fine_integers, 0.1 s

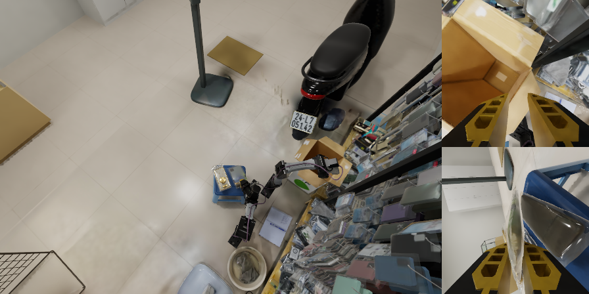R -210 73 154, -86 37 -34, 28 -19 -94, 12. L 249 429 305, 41 25 -88, 52 -85 1, 28. Camera -58 -395 1801, -25 34 -91, 80 60 0
-21028,7251,15440,-17056,-10491,8098,1211,24858,42859,30512,-28126,-7997,-7254,2773

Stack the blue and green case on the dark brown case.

-21062,6800,13965,-17554,-10682,7966,2708,24867,42863,30522,-28126,-7995,-7258,2828
